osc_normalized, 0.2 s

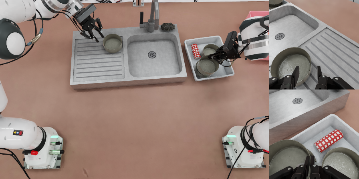R 471 -412 103, 28 56 -78, 89 -45 -1, 7. L 558 239 170, -45 -55 -71, -77 63 0, 41. Camera -99 33 1037, 36 1 -93, 0 -100 -1

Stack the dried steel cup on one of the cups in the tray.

[-0.001, -0.001, -0.006, 0.000, 0.000, 0.000, 0.99, 0.000, 0.000, 0.000, 0.000, 0.000, 0.000, 0.08]
